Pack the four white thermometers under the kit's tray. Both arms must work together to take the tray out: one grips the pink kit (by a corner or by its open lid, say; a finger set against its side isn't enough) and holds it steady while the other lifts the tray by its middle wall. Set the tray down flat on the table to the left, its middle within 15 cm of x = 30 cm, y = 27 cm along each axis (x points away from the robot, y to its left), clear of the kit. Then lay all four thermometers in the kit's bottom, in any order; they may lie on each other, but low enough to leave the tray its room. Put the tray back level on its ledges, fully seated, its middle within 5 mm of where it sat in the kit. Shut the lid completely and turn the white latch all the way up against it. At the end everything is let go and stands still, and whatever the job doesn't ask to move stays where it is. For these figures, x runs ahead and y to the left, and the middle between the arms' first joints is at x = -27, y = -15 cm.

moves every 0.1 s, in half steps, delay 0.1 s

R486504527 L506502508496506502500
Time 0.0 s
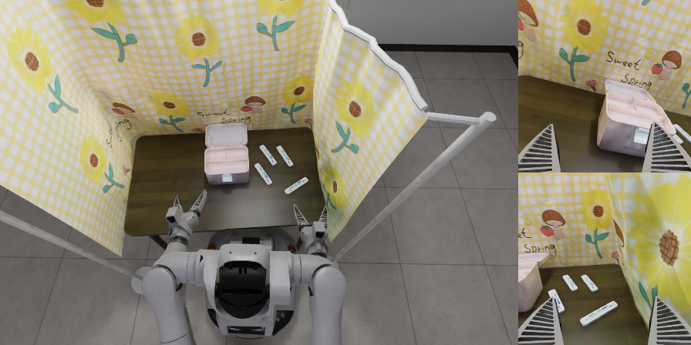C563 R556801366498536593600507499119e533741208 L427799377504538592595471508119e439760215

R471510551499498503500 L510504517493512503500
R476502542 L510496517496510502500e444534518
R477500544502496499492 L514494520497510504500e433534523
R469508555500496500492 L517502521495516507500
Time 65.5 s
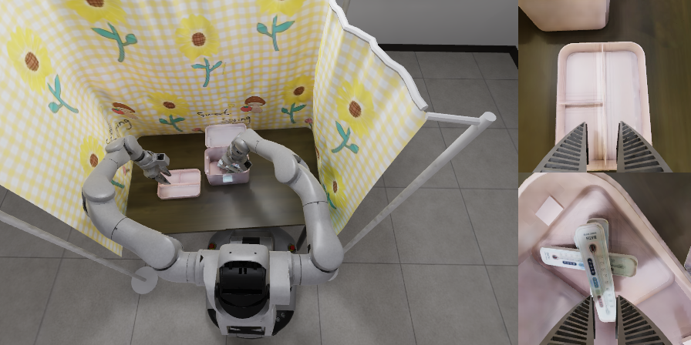C563 R456843439468590528435500424028e536732365 L389838415523597502506500400040e379712342

R508518507
R507514505e505520497
R506510504502498499514e506516499
R509508500500500500514
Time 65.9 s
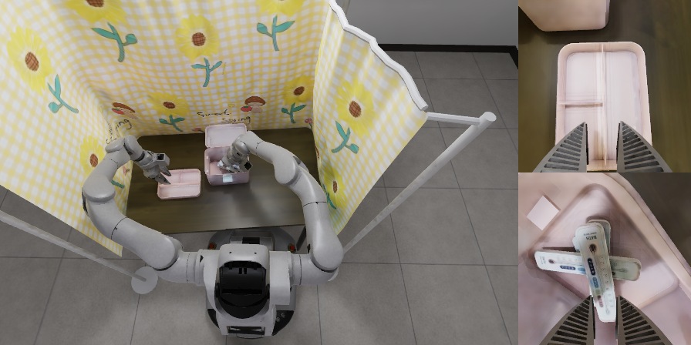C563 R456846440467590529436501423030e536734364 L389838415523597502506500400040e379712342

R507504501500500500509
R504502505
R503500505
R503500505
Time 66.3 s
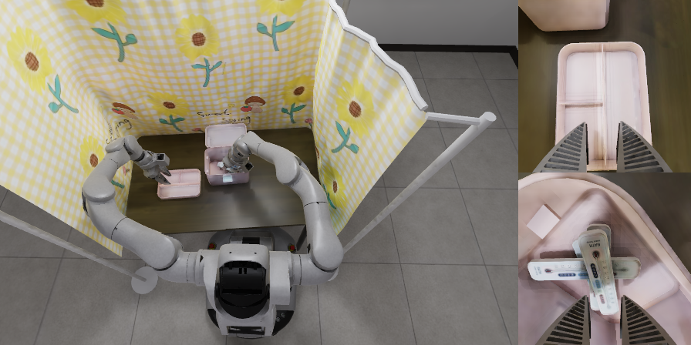C563 R457847439467590528436501423040e537735365 L389838415523597502506500400040e379712342

R502500504
R497474504
R493446503
R490414507500500500506
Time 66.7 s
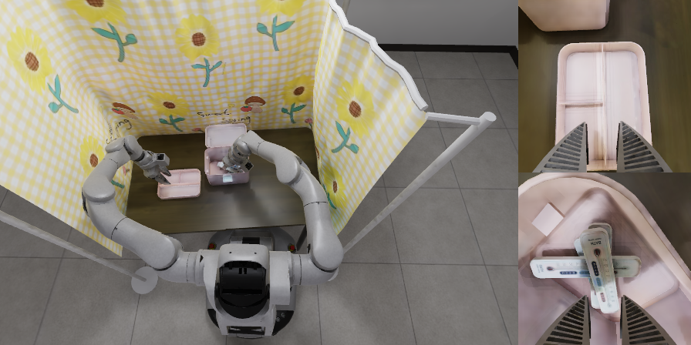C563 R456844440467590528436501423040e537733365 L389838415523597502506500400040e379712342

R491398509499500498506
R488392508500500500506
R485392505
R492434502
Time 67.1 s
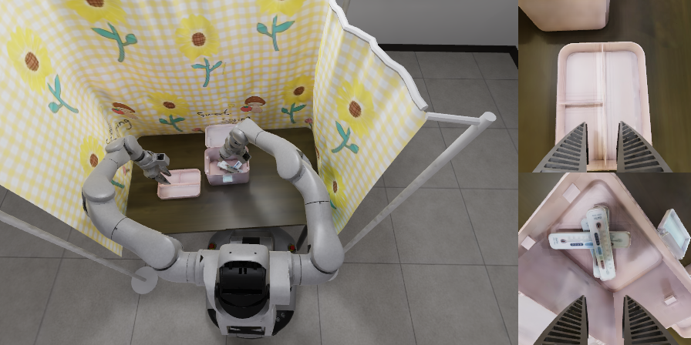C563 R454826441467590528436501423047e536723366 L389838415523597502506500400040e379712342

R498474501
R498496496
R498498496e497508499
hold
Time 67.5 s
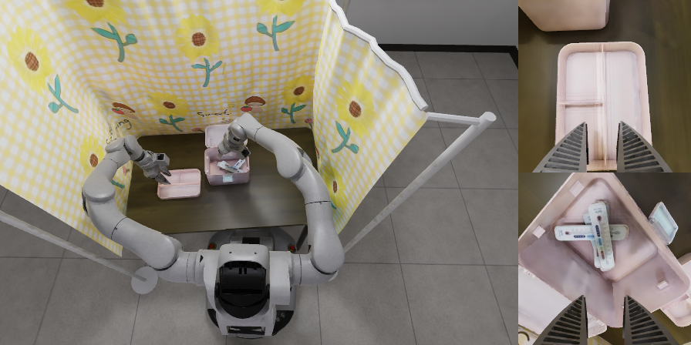C563 R453819441467590528436501423048e536720365 L389838415523597502506500400040e379712342

R507506501
R506504504
R504502503
hold
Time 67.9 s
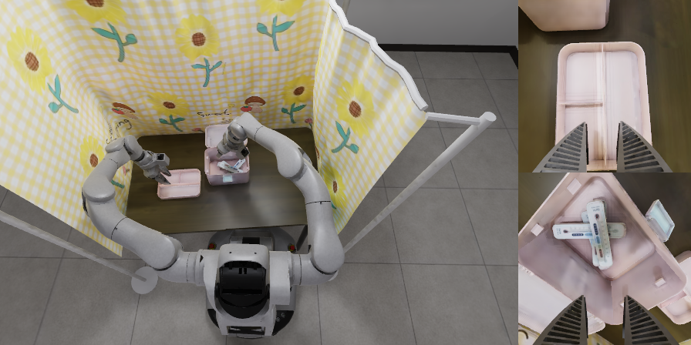C563 R453819441467590528436500423048e536720365 L389838415523597502506500400040e379712342

hold
hold
hold
hold
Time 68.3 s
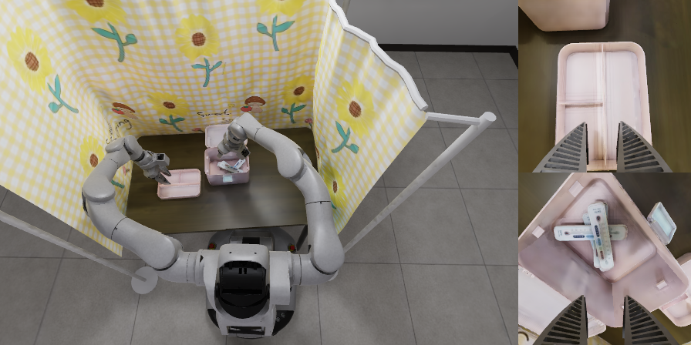C563 R453820441467590528436501423048e536720365 L389838415523597502506500400040e379712342

hold
hold
R499500498497512499500 L504524500
R500500496495522498500 L508550498
R495502489491530500500 L513558496
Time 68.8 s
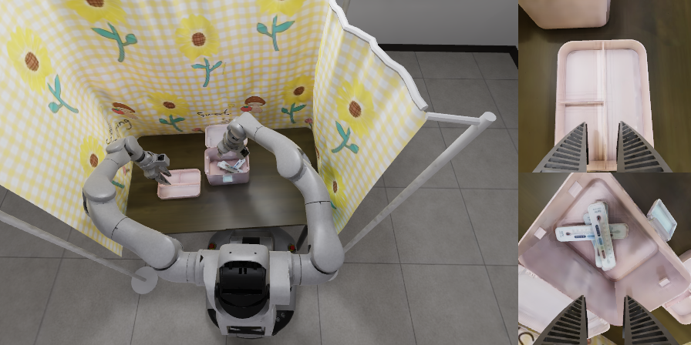C563 R454819442469591529432500427048e534721365 L389841415523597502507500400040e379713342

R497504488489534501500 L516554497
R497506488487536502500 L515542499500500500496
R497506488487538502500e456538486 L513532498
R494504487488538503500 L509520500
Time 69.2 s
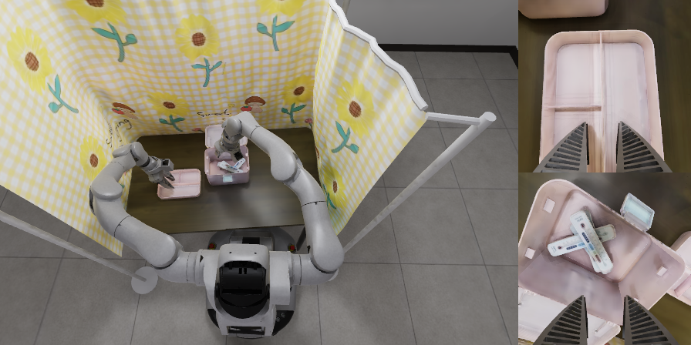C563 R454819441476592530415496447048e528726364 L391850415523597502506500400037e381718346

R498510486487536504500 L505516502
R498506492488538503500e472528487 L505510502
R493504490489538505500 L507508501
R493502495490538507500 L505504502499500498465
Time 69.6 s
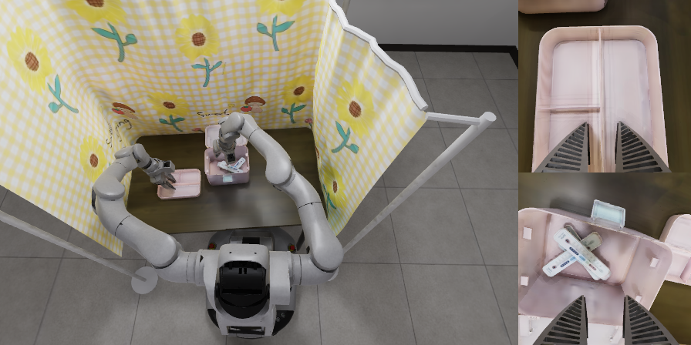C563 R454820439482595527404490472048e523731361 L391853414522597502507500400036e382720347

R497502495490540507500 L505502502499500498465
R501504497492540506500 L504484500500500500486
R500502500493540508500 L504470500
R501502502491540509500e522518505 L498450501
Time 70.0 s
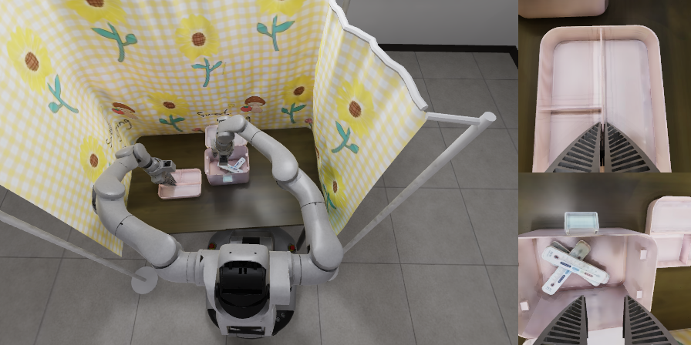C563 R453820438485596525401485500048e527733363 L393852415523597501507500400002e382719346

R503502501491540509500e514518502 L496436502
R504506498490540507500 L497428504
R504504500490540507500 L495428504
R504502503493540508496 L495456504
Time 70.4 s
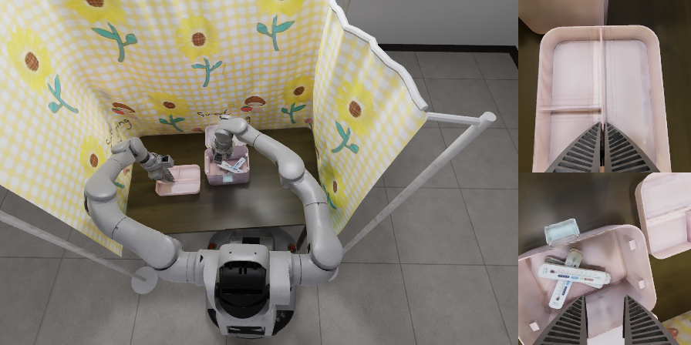C563 R454820439487596523406481528048e531736363 L393840414523597501506500400002e379712342

R504502503493540508500 L497484504
R504502505491540509500
R504502505491540509500e504490503 L496502497
R507502505491540509500e504486503 L495502498
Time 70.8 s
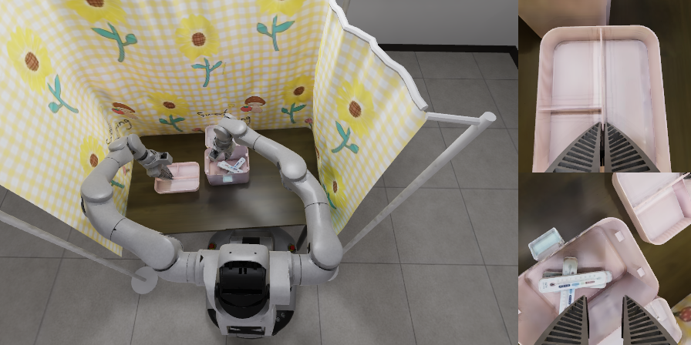C563 R455821439488597521419478554045e532737363 L393836415523597502507500400002e378710341

R510494517495540507500 L495502498
R508496516495540507500
R506500513493540508500
R508502512492540511500
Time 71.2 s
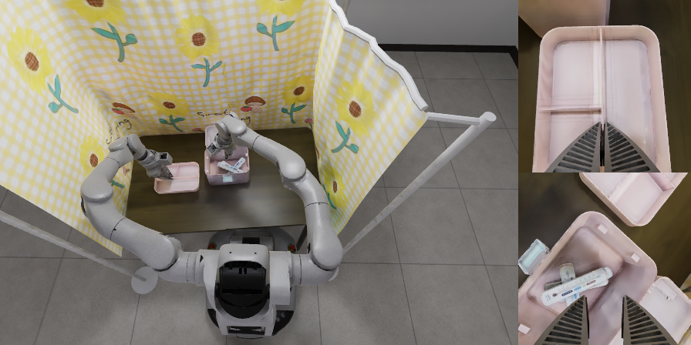C563 R457820442488597520438477575045e531736363 L393836415523597502507500400002e378710341

R510502511492540511500e496498500
R512502516492540511500
R517500523494540510500 Le508492507
R512500521494540510500 Le508492507
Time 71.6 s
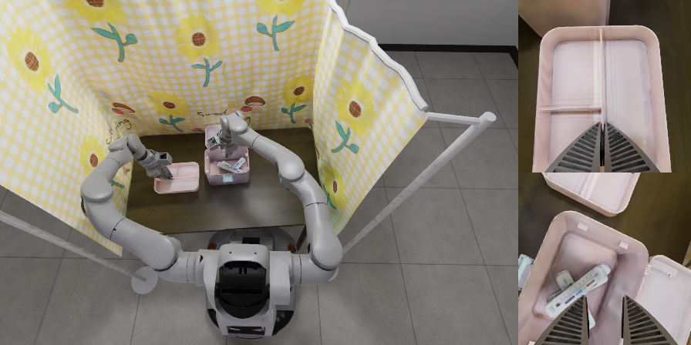C563 R460821444486597517463478590045e530737363 L391837414523597501507499400002e378710341

R511502519492540511500 L511488515
R511502519493538512500 L507496505
R512504521493538512500e492502497
R516504524493540514500
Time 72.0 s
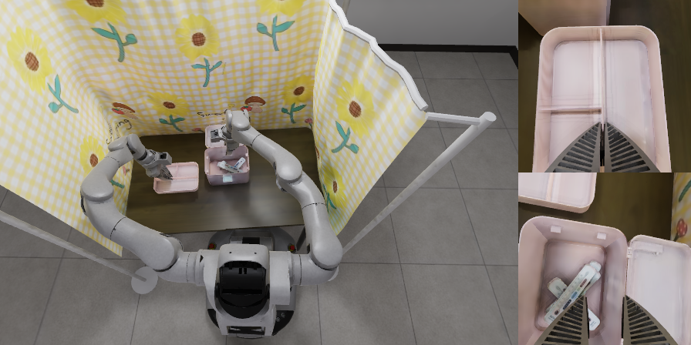C563 R462821448482597516490482598045e527738362 L392836415523597502507500400002e379709341

R520496533497540512500e489504496
R521498530495538513495
R525510526494538512495
R518506524495538513500
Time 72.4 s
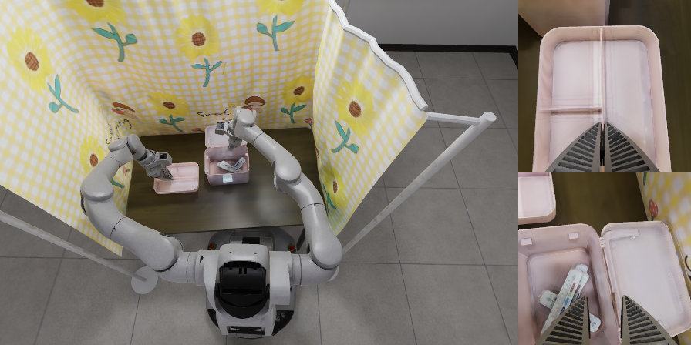C563 R466820454477595519518485597041e525738361 L392836415523597502507500400002e379709341

R519504526494538516500
R522504527497538517500 Le508492507
R523506529497538517500 Le508492507
R529508528496538515500e512508503 L502492508
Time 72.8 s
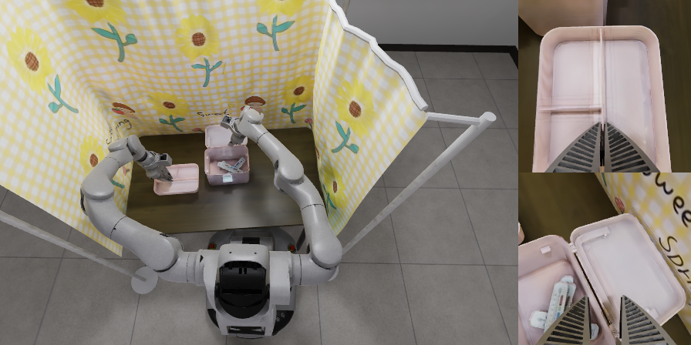C563 R468820460471592524544491589039e524739361 L392837414523597501507499400002e379709342

R527508529498538514500
R518508514497522508500 L496504495
R518510509499518507500 L496504497
R514504515501522511500e524520504 L499502498
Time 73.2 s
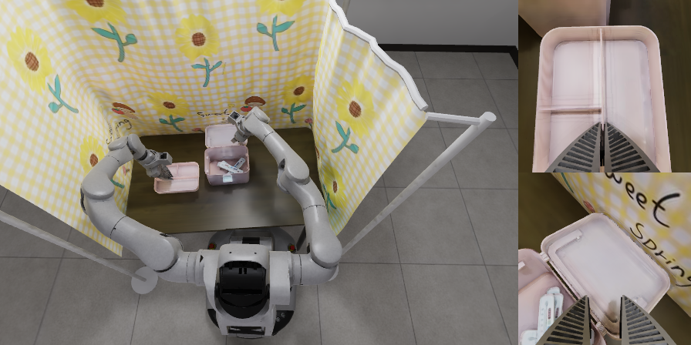C563 R472820465468590531563496578039e527741361 L392836415523597502507500400002e380708342

R519508513500522509500
R514512502497514504500
R509510500497510504500
R507504505500512504500
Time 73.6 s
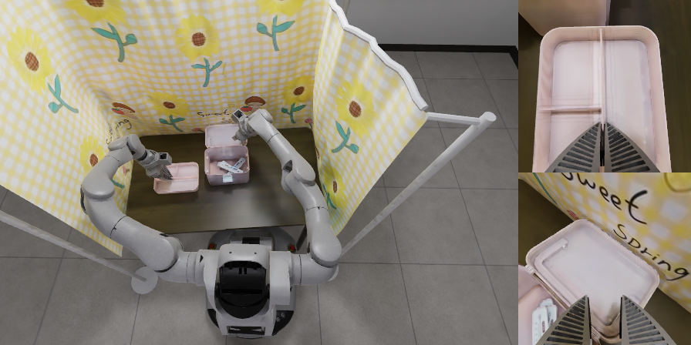C563 R474820468467588535572499569039e530744361 L392836415523597502507500400002e380708342

R506506504500512504500
R508508503500512504500
R508508503500512504500
R509508500498510505500 Le508494507
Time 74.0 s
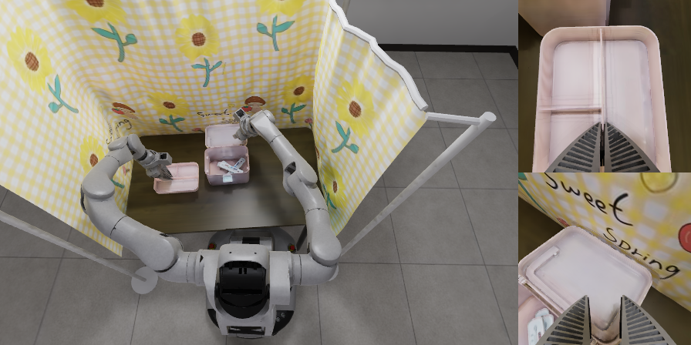C563 R475820471467586540578501563039e531746361 L392836415523597502507500400002e380708342

R505508497497506504500 Le508492507
R505506497 L499492507
R500504496
R500502496 L496502497
